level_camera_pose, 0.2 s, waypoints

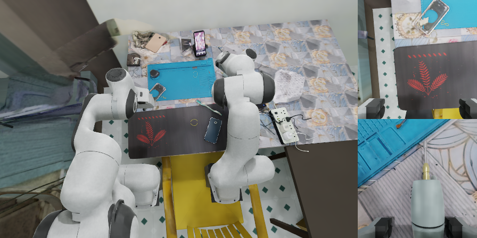R 321 1085 671, -18 98 9, 57 3 82, 55. L -227 818 336, -1 100 -5, 100 1 3, 78. Camera 1106, -2 95 33, 100 2 0
R580771418482598509557503582055 L443705334499600495600501503078

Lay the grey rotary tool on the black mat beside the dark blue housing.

R581773420482598511555501583048
